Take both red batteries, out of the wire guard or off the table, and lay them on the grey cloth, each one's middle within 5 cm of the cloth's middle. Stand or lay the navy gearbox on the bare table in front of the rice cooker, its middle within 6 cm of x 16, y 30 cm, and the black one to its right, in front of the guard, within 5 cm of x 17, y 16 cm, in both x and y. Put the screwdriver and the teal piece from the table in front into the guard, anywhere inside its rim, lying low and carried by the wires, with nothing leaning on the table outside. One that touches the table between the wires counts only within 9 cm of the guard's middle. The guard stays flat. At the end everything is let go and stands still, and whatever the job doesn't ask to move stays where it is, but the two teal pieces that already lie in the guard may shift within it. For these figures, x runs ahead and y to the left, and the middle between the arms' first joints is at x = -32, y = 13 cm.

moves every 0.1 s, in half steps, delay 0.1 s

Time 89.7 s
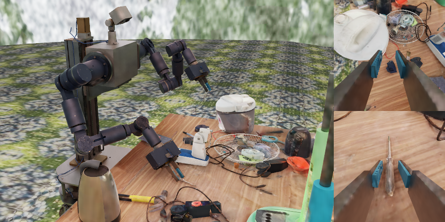C521 R516714597556569455435502424030e409676609 L562652739549578461437500422026e516654796

R500500500
R498498501
hold
hold
R500500500500500500470
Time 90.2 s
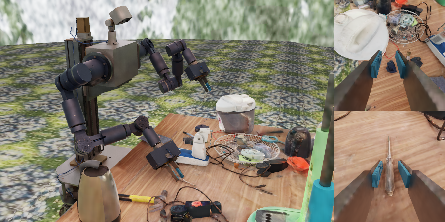C521 R516714597556569455435502424030e409676609 L562652739549578461437500422026e516654796

R500500500500500500470
R501500502500500500487
R500500500500500500487
R500500500500500500488
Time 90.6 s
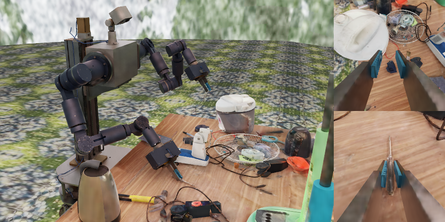C521 R516714597556569455435502424013e409676609 L562652739549578461437500422026e516654796

R501486502
R501472502
R510448511
R520430520
R529418526
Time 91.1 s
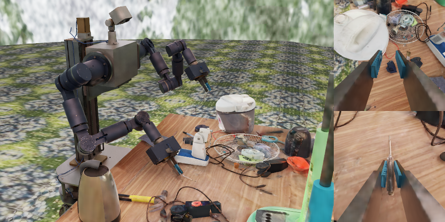C521 R517704600555570455435502424013e415674610 L562652739549578461437500422026e516654796

R532416529
R532414529
R530414530
R531414531
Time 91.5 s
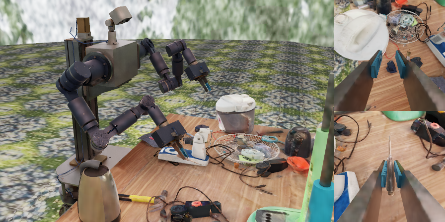C521 R524686606555570455435502424013e430669613 L562652739549578461437500422026e516654796

R530414530
R530414530
R532414529
R532414531
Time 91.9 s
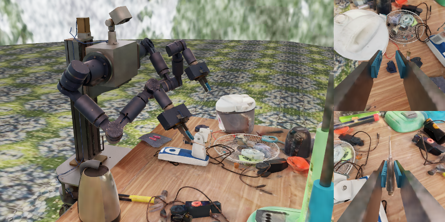C521 R529670612556570455435502424013e443661617 L562652739549578461437500422026e516654796

R531414531
R524432525
R517450517
R509474507
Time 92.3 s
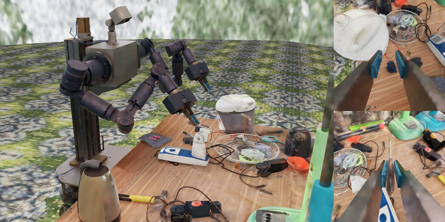C521 R535654617556569455435503424013e454650622 L562652739549578461437500422026e516654796

R503492501e503502514
Re500508513
hold
hold
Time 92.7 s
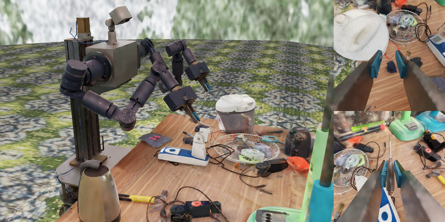C521 R536652618556570455436503424013e456649624 L562652739549578461437500422026e516654796

hold
R514500514499496498490e502498506
R546508556497486497490e511490517
R581518605497476497490e520480531
R601528642496468495490e525474544
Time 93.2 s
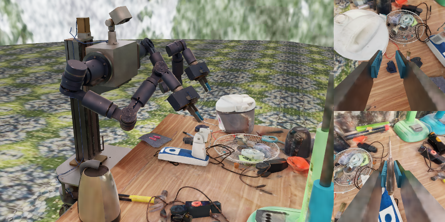C521 R545655630561568460443502418013e458647628 L562652739549578461437500422026e516654796

R600536659495466493490e525472551
R590544659496466495490e524470553
R571540636499472496490e518474551
R550532607501480496490e513480542
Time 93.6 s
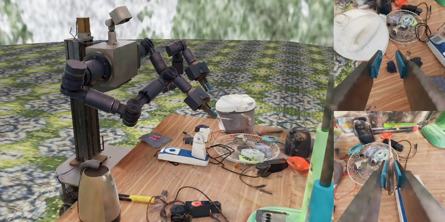C521 R565664663572565474465502406013e462641637 L562652739549578461437500422026e516654796

R528516564501488496490e506488523
R510506522e503496508
R501502504
hold
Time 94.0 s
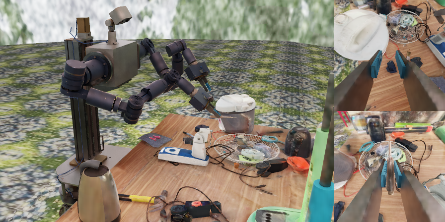C521 R568666671574563478470503405013e464639642 L562652739549578461437500422026e516654796

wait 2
R506504500e501500502
R518516502501494502490e498504507
R532530505503490501490e495512510
R543546506503488501490e494516517
